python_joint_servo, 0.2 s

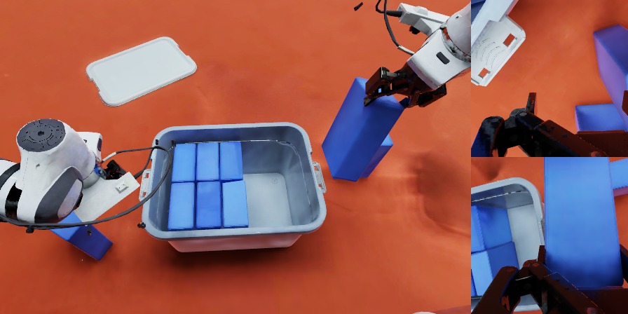R joints -86 53 126 -104 -44 90 -137, 523 -332 522, 26 16 -95, -9 -98 -18, 71. L joints -1 -33 -8 -152 7 129 -60, 404 355 295, 18 14 -97, -72 69 -3, 88. Camera 66 -9 980, 56 1 -83, 2 -100 0
right.servo_j([-1.495, 0.927, 2.200, -1.823, -0.776, 1.570, -2.391])
right.gripper.move(0.071)
left.servo_j([-0.012, -0.575, -0.135, -2.650, 0.119, 2.245, -1.050])
left.gripper.move(0.088)

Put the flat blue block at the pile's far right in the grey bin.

right.servo_j([-1.489, 0.895, 2.280, -1.927, -0.885, 1.720, -2.304])
right.gripper.move(0.031)
left.servo_j([0.074, -0.620, -0.061, -2.711, 0.140, 2.236, -1.031])
